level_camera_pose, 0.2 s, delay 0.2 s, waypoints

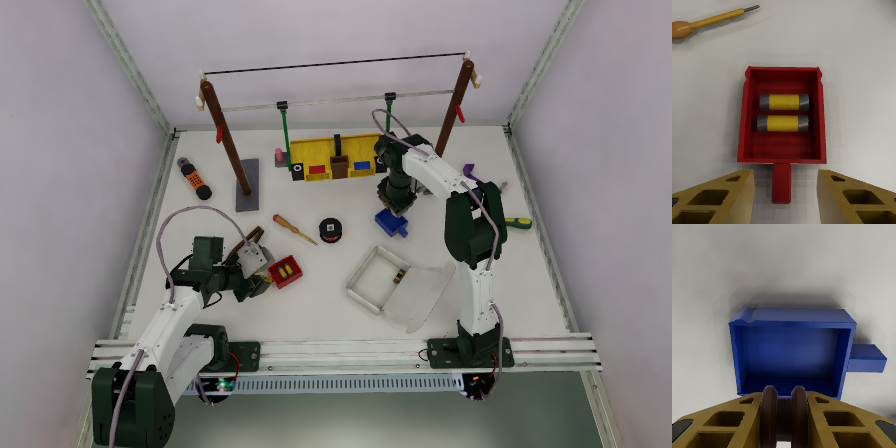R 147 879 548, -1 100 -1, 63 0 -78, 17. L -194 884 355, 58 73 35, 54 -2 -84, 31. Camera 950, -1 87 50, 100 1 0
R537720387499600499563500422017 L451721339558573535554498416031

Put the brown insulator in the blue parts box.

R536727386500600499563499422000 L451721339558573535553498416032
